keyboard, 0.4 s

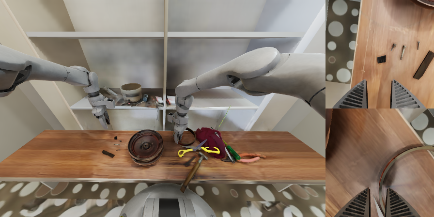R 113 589 477, 0 100 0, 64 0 77, 29. L -400 495 533, 0 100 0, 14 0 -99, 42. Base. Camera 633, 0 55 84, 100 0 0

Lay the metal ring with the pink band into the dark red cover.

R> a3 f19 w5 e3 j1
